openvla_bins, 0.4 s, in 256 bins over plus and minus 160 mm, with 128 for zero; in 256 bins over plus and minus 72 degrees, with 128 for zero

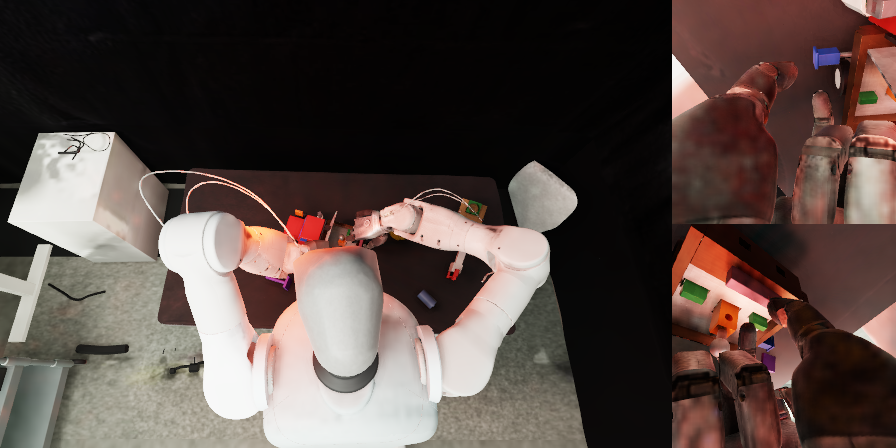R 80 61 1200, -9 37 92, 92 38 -7, 20, tips -50 -78 195, -47 -106 196, -28 -77 96, -8 -81 90, 9 -89 81. L -65 130 1153, -16 17 97, 90 -37 21, 24, tips -51 77 194, -50 109 194, -29 79 95, -10 81 92, 9 88 82. Camera 1248, 0 -38 -92

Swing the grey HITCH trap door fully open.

101 108 108 124 139 160 60 128 128 128 128 128 128 128 128 128 128 128 128 128 128 128 125 146 152 148 129 157 69 128 128 128 128 128 128 128 128 128 128 128 128 128 128 128
